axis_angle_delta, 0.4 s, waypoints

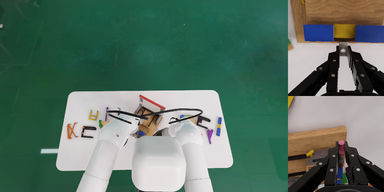R 448 -33 64, 7 41 -91, -86 48 15, 10. L 477 71 67, 10 -1 -99, -48 -88 -4, 15. Camera 75 8 1393, 47 1 -88, 4 -100 1

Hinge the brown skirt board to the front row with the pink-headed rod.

right position: 0.7 1.3 0.2; rotation: 0.50 -0.75 0.43 1.4; gripper: 0.0
left position: -0.1 0.0 0.0; rotation: 0.63 -0.36 0.68 0.6; gripper: 0.0
